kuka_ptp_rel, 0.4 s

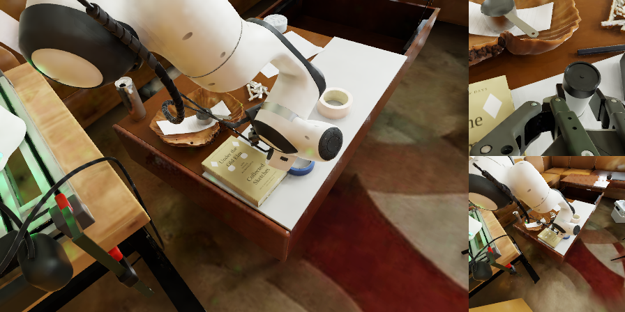R joints -44 95 18 -60 31 120 35, 558 -137 50, 16 80 -57, 98 -20 0, 31. Camera 141 -592 699, 36 51 -78, 75 -65 -9

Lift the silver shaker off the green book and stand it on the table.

PTP_REL {A1 0.01, A2 -1.23, A3 -0.14, A4 -1.18, A5 0.48, A6 -0.24, A7 -0.27}
GRIP(0.4)
